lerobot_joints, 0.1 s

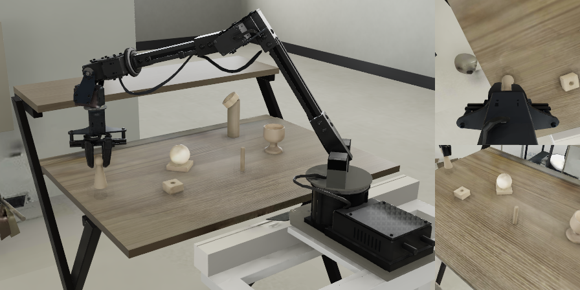R joints 41 35 -20 1 74 61, 319 286 72, -2 2 -100, -36 -93 -2, 19. Camera -609 640 454, 78 -52 -34, -55 -84 1
{"j1.pos": 41.0, "j2.pos": 34.6, "j3.pos": -20.2, "j4.pos": 1.3, "j5.pos": 73.7, "j6.pos": 61.0, "grip.pos": 34}

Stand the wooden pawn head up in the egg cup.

{"j1.pos": 36.1, "j2.pos": 26.0, "j3.pos": -12.5, "j4.pos": 1.4, "j5.pos": 73.8, "j6.pos": 54.1, "grip.pos": 11}
